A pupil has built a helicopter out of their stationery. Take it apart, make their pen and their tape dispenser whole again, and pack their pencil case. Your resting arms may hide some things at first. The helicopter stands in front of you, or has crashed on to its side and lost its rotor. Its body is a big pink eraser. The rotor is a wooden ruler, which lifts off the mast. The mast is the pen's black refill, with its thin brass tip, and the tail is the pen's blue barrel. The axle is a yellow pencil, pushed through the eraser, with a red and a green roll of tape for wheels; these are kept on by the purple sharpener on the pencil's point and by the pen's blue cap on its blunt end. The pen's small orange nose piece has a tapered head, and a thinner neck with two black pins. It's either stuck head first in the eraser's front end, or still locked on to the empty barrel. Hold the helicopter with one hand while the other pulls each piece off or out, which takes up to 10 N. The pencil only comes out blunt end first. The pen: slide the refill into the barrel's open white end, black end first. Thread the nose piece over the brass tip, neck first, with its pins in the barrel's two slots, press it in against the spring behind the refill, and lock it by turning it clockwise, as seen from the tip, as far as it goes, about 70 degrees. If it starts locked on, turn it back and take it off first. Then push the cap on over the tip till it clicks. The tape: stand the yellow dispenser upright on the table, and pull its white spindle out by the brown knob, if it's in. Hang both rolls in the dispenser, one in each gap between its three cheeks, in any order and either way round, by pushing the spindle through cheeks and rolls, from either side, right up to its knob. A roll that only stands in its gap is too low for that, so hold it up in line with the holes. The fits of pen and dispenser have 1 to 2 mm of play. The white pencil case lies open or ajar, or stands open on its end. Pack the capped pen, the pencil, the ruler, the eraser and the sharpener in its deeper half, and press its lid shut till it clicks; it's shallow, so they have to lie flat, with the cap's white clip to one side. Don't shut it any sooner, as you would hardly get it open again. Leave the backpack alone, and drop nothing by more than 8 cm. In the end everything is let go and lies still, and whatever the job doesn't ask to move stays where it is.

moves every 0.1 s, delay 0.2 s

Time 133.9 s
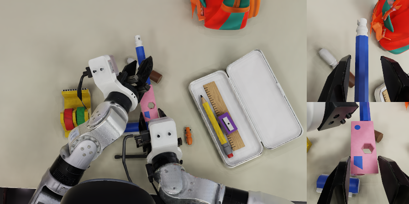C574 R502719308476534591597507523030e558699254 L498712334535536587575434497034e455711261

L498501504
L498500503501499500466
L497499502501499500466
L497499502501499501480
L498499501501499500485
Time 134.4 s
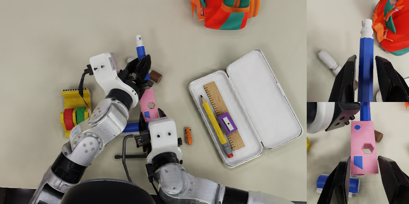C574 R502719308476534591597507523030e558699254 L498713336534535587575433498019e456711261

L498500501501499500485
L498500501500499500485
hold
hold
hold
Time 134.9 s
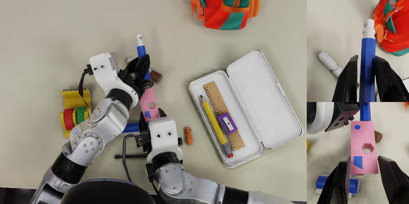C574 R502719308476533591597507523030e558699254 L498713336534535587575434497016e456711261

hold
L500499500502500500490
L500498500504500501490
L500497502504500501490
L500497504
L502498506
L501496509
L501497506
L501498505
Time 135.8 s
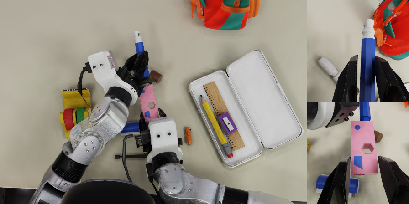C574 R502719308476534591597506523030e558699254 L497712338532532589575434497016e456711262

L502499505
L502499506
L502500506
L502500505
L502499506
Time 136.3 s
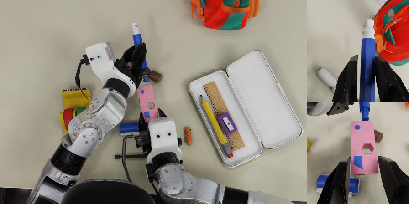C574 R502720308476534591597506523030e558699254 L496710342532532589575434496016e456709265

L503499503
L503500501
L504501499
L504500499
L504500498
